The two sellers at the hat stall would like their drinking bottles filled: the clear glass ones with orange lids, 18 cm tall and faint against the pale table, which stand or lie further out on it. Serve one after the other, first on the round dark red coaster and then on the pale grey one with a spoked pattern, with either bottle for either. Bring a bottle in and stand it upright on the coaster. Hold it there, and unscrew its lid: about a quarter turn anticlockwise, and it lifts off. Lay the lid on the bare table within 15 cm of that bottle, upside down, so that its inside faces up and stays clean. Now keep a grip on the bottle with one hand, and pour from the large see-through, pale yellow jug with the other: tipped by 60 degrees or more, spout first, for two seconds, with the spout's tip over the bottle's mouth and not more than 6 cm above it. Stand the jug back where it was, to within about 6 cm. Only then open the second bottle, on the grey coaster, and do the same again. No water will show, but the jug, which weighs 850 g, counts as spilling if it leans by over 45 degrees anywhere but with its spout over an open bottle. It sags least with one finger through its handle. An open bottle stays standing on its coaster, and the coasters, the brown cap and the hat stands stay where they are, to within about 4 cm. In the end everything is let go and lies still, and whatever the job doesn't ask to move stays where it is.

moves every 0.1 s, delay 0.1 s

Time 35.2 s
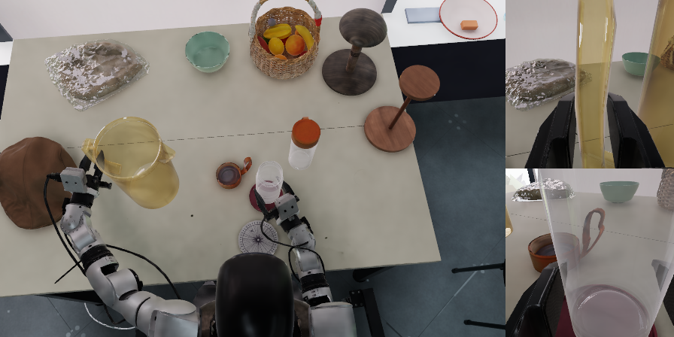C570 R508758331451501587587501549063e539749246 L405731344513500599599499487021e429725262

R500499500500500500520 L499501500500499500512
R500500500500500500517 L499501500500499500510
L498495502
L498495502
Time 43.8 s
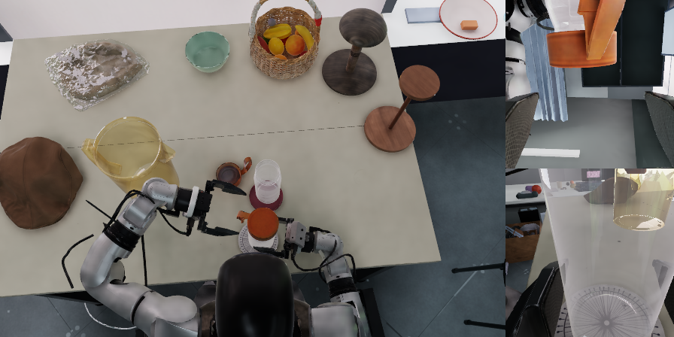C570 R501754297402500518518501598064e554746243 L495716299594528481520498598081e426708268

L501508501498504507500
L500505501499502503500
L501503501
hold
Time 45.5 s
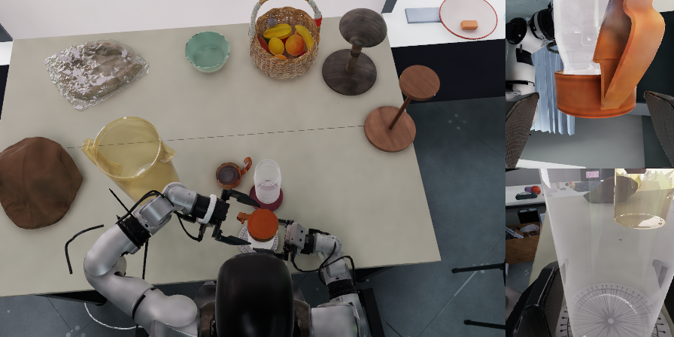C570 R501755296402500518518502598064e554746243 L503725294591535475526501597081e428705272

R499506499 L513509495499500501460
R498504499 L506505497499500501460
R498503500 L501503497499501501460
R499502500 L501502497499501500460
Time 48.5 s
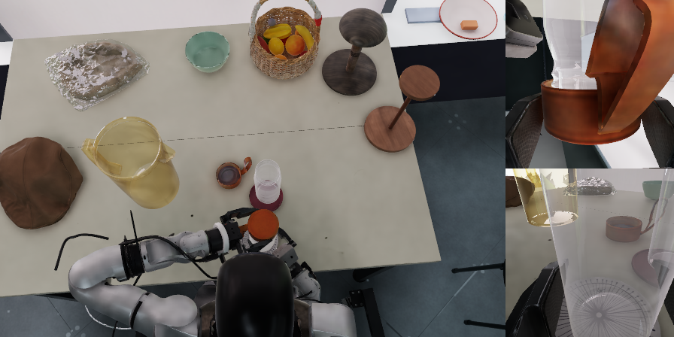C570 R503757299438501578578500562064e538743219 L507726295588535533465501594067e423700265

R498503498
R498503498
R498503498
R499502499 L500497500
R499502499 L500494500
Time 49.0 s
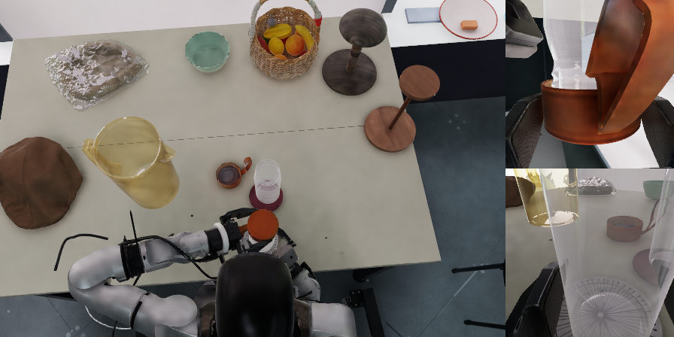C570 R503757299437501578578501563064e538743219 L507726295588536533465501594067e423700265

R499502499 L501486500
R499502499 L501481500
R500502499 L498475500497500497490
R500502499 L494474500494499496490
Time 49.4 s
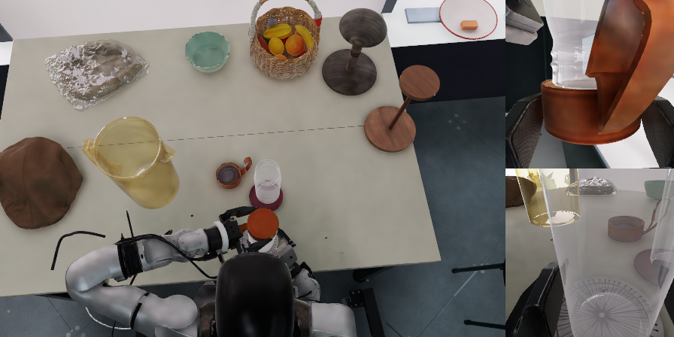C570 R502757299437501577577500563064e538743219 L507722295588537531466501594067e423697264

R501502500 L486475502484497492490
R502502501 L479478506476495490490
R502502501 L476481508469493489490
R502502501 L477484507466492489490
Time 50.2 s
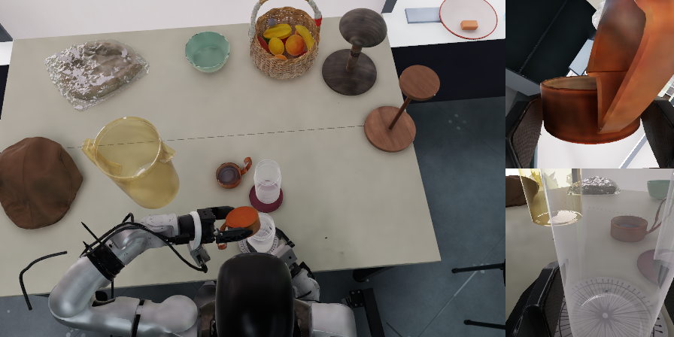C570 R502757298436501577577500564064e538743219 L496711294592534517464563569067e422689255

L486501510463487494490
L487502510463487493490
L486504511464487493490
L486505511464487492490
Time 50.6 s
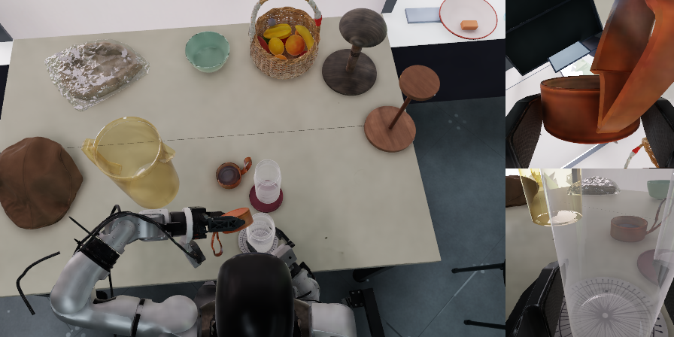C570 R502757298436501577577500564064e538743219 L492712295593534514463588530067e422689256

L484507513465487491490
L483508514465486489490e498512503
L482513515466486488490e498515503
L483512516468487486490
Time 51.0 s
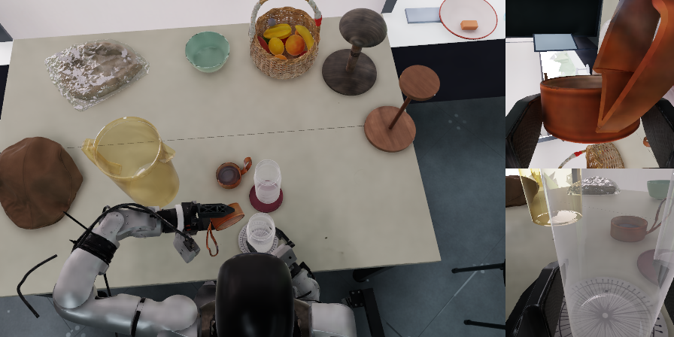C570 R502757298436501577577500564064e538743219 L487716298595529514474595483067e421692257

L486518515470488486490
L486530513468488487490
L489543507466489489490
L492549504466489491490
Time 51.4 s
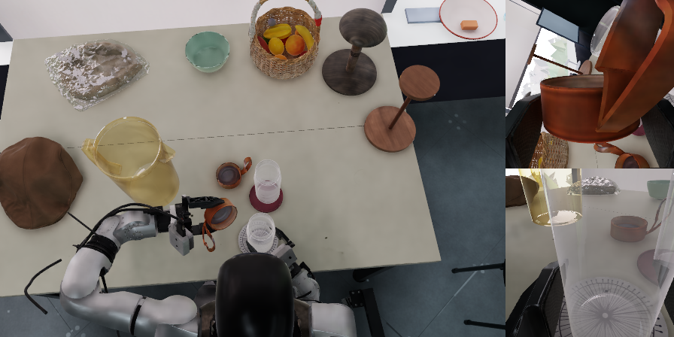C570 R502757298436501577577500564064e538743219 L484725301597518518495583445067e421700259

L496553501465489493490
L498554499465488494490
L498553499465488495490
L497551499465488496490
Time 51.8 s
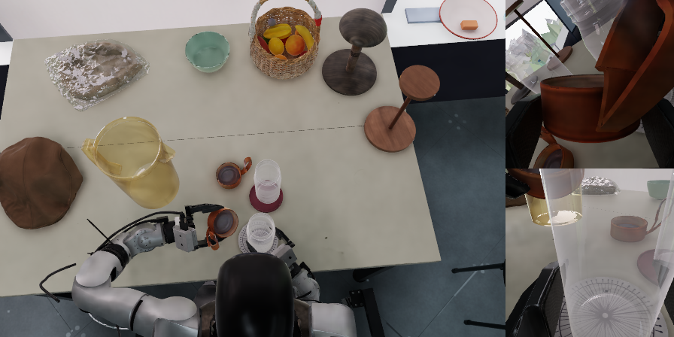C570 R502757298436501577577500564064e538743219 L484742301596515523513552415067e423709261

L496546500465488495490e505526495
L495543500465488494490e505525493
L496533502474490494490
L496525503482493496490
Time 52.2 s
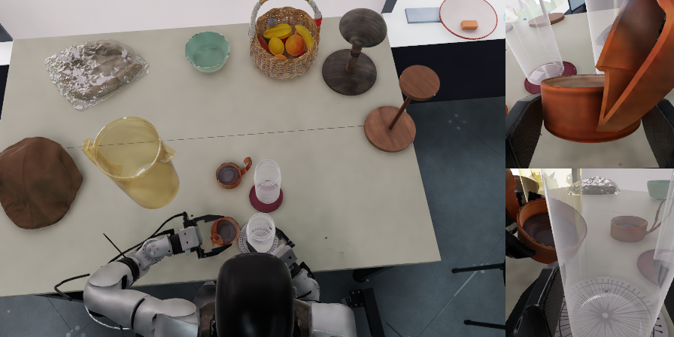C570 R502757298436501577577500564064e538743219 L484758300594517531529511405067e425719260

L496520500490497499490
L496517499495499501490
L497512498
L497509497
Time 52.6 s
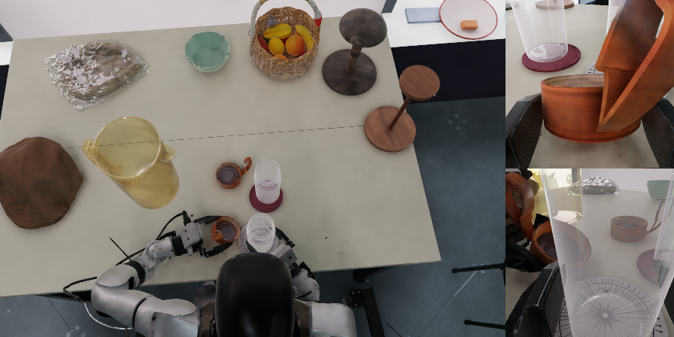C570 R502757298436501577577500564064e538743219 L484764301592518535535499406067e427723260

L498505497
L499503497
L499502497
L499502496
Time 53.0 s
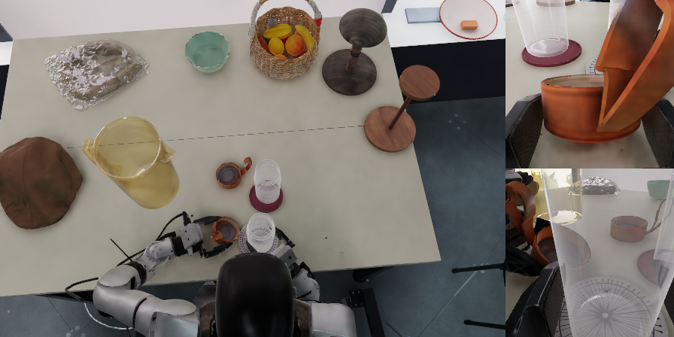C570 R502757298436501577577500564064e538743219 L483765301592518535536499407067e428724260

L499502496
L499502497
L499502498
L499501499
hold
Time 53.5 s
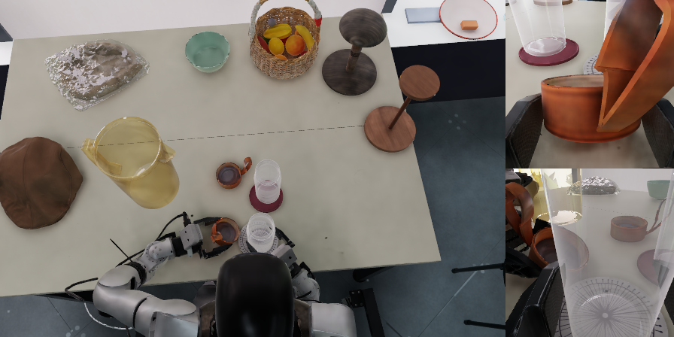C570 R502757298436501577577500564064e538743219 L483765301592518534534499406067e428724260

hold
L500501499499500500516
L500501499499500500516
L499501500500500500513
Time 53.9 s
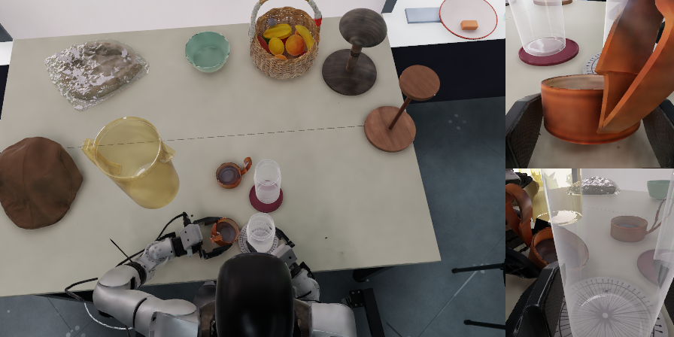C570 R502757298436501577577500564064e538743219 L483765300592519533534499406074e428724260

hold
hold
L501498501
L501498501
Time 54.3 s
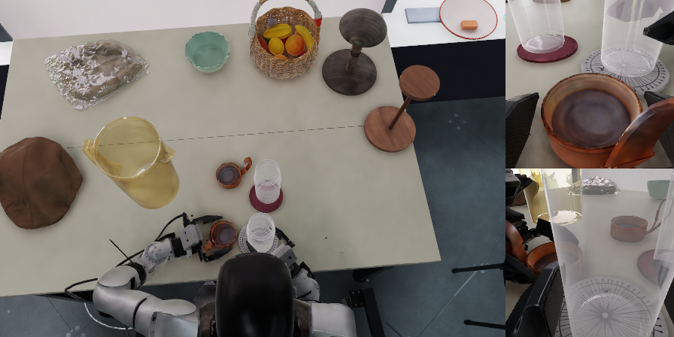C570 R502757298436501577577500564064e538743219 L483766300592519533534499406081e427724260

L497497499
L493496498
L487492496
L483489494
L478482492
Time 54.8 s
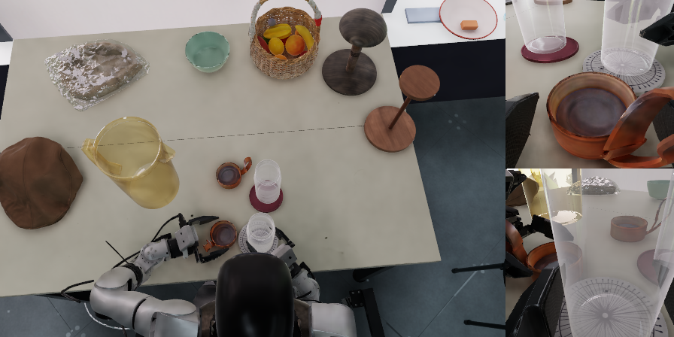C570 R502757298436501577577500564064e538743219 L480764299592519534534499406081e426722259

L477478491
L478469492
L480463492
L477459496501494496500
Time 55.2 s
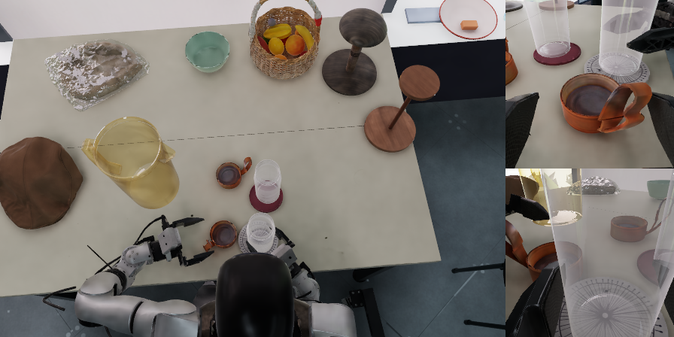C570 R502757298436501577577500564064e538743219 L471756296592520534535499406081e422714255

L473458499502487493500
L460462509502480495460
L450466517502475498460
L441473524501473500465
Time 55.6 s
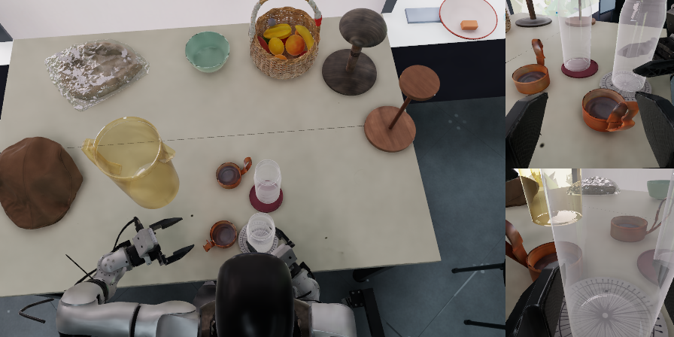C570 R502757298436501577577500564064e538743219 L459742297586516549550499413058e419702249

L437479525500472500485
L440485523500475500495
L443489520500477500500
L455493514500483500500
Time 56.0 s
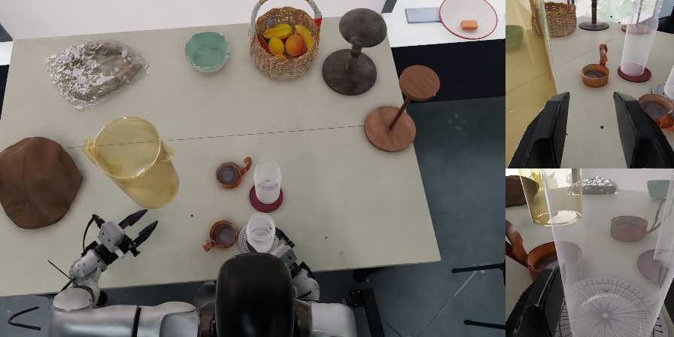C570 R502757298436501577577500564064e538743219 L439736304567515573574498433034e419696247

L466490514503488501500
L467481523508488502500
L459483526509485503500
L446490531509479503500
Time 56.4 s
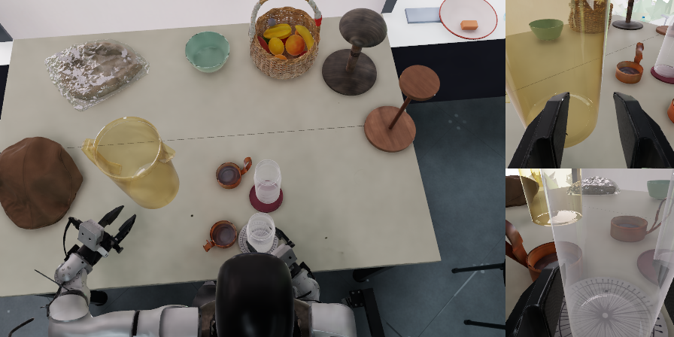C570 R502757298436501577577500564064e538743219 L426735308553515583584498446034e419699243

L439493537510474504500
L447497536507474501500
L458498533504476498500e503526508
L474499524502482496500e503519504
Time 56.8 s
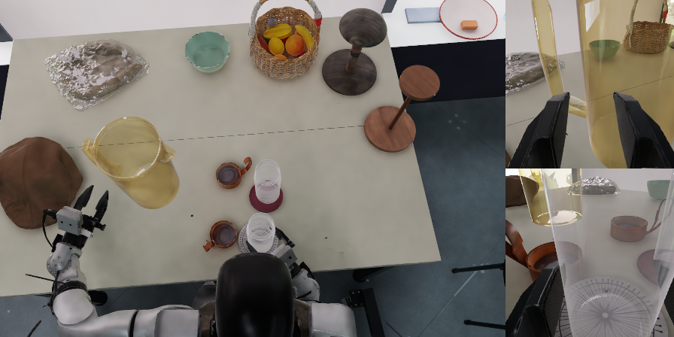C570 R502757298436501577577500564064e538743219 L409732321527502596596502473034e419708245

L484496518501487496500
L492494510501494499500
L496497504
L497499501
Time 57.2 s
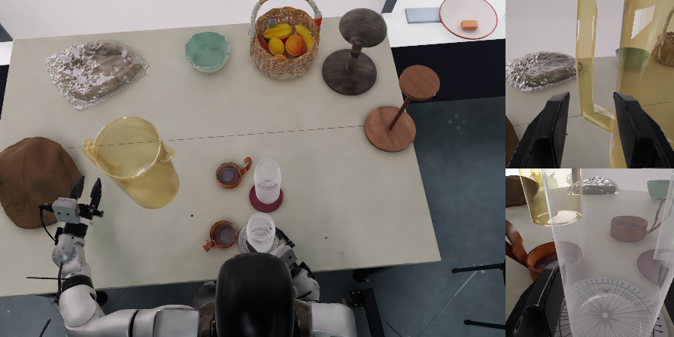C570 R502757298436501577577500564064e538743219 L404732327514500599599497486034e420712246

L497498500
L498498500
L498499500
L498499500
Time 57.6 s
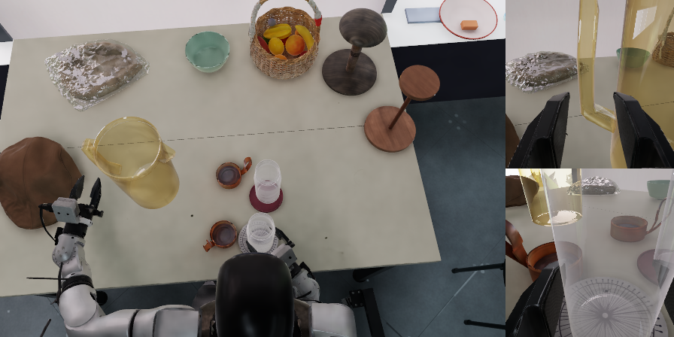C570 R502757298436501577577500564064e538743219 L404732327514500599599497486034e420712246

L499499500
hold
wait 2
L500492509
L499485519
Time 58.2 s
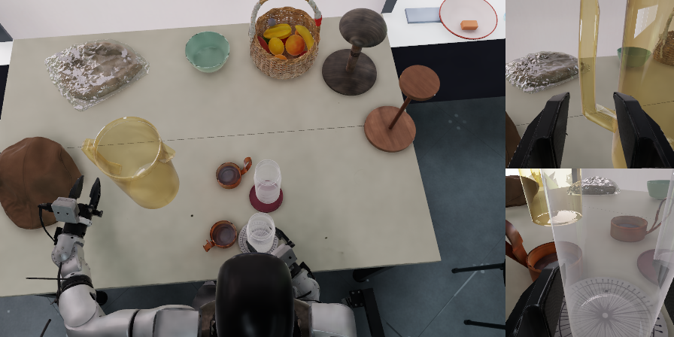C570 R502757298436501577577500564064e538743219 L404731327514500599599498486034e420712247

L500487526
L500496526
L501503526497499500500
L502507527497499500500
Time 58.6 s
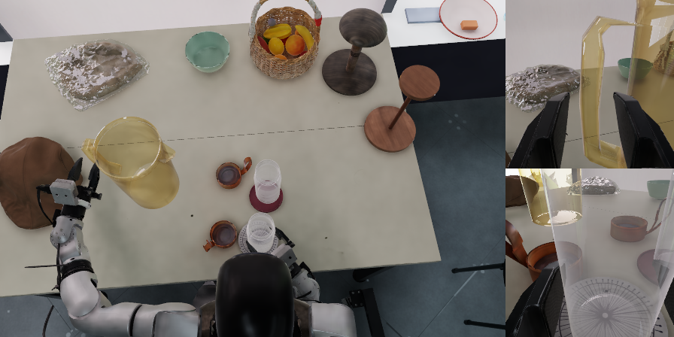C570 R502757298436501577577500564064e538743219 L404725337514497599599499486034e421712253

L502508523497499501500
L501508519497500501500
L501507510497500501466
L501507504498500500466
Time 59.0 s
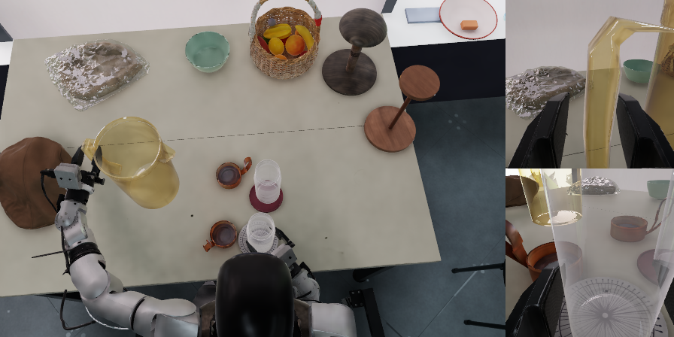C570 R502757298436501577577500564064e538743219 L405725345513498599599499487027e424715262

L500506500498500500480
L500505500498500500479
L500505500498499500479
L500500501
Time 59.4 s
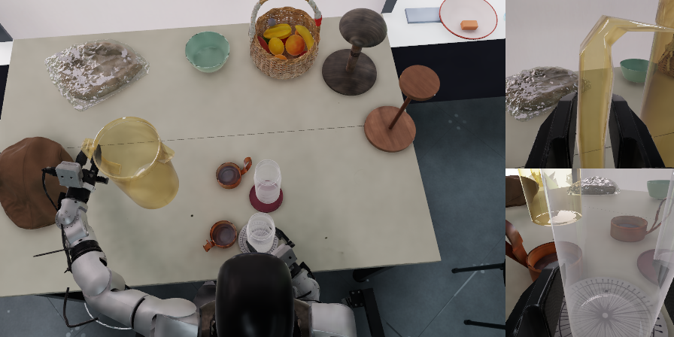C570 R502757298436501577577500564064e538743219 L405725345515499599599499485021e424715263

L500495501
L502486500
L503476499500502500490
L517463497503506502490
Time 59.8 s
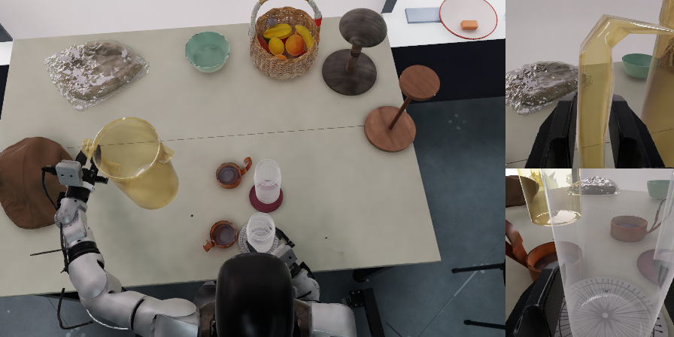C570 R502757298436501577577500564064e538743219 L405726345513504599599500487021e423712261

L531451496506510504490
L547447494509514507490
L556445494513516508490e494481483
L558448492515516510490e496484485
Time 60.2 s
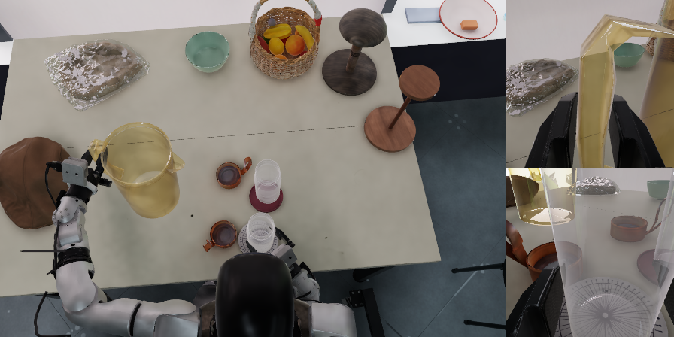C570 R502757298436501577577500564064e538743219 L414720342522512597597507477021e420705254

L559448491517515513490
L559446491518515514490
L561447490519516514490
L561452488519516513490
